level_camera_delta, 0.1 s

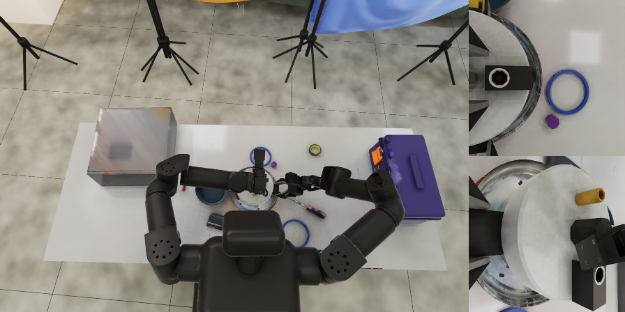R 208 1300 364, -70 71 4, 6 0 100, 52. L 94 1220 393, 1 94 35, 100 1 -6, 48. Camera 1404, 0 92 38, 100 0 0

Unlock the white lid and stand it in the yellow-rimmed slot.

R500500500500500500459 L500505501500500500499
